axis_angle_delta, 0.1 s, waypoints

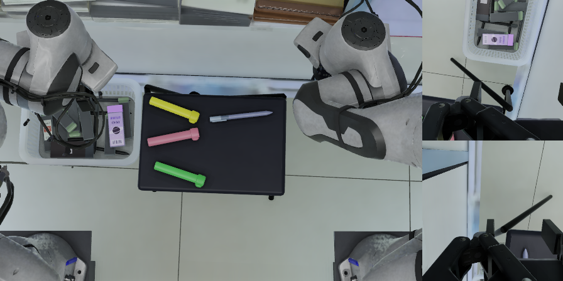R 369 -224 -164, 2 5 -100, -100 -2 -2, 60. L 378 252 -156, 0 0 -100, 99 11 0, 89. Camera -3 -18 1145, 19 1 -98, 0 -100 -1

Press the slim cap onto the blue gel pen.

right position: 0.4 -1.7 0.4; rotation: -0.69 0.60 -0.40 2.4; gripper: 8.8
left position: 0.0 0.0 0.0; rotation: -0.52 0.14 0.84 0.4
